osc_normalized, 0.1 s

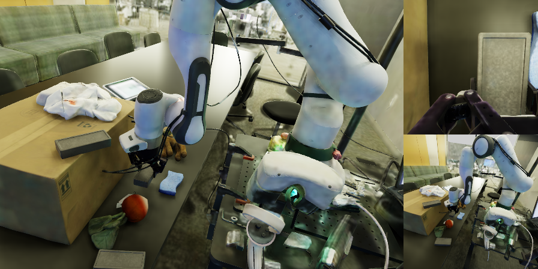R 484 35 71, 6 -15 -99, -100 -8 -5, 54. Camera 190 656 678, 16 -84 -52, -95 -27 15

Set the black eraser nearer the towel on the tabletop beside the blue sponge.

[0.004, -0.001, -0.040, -0.001, 0.006, 0.003, 0.70]
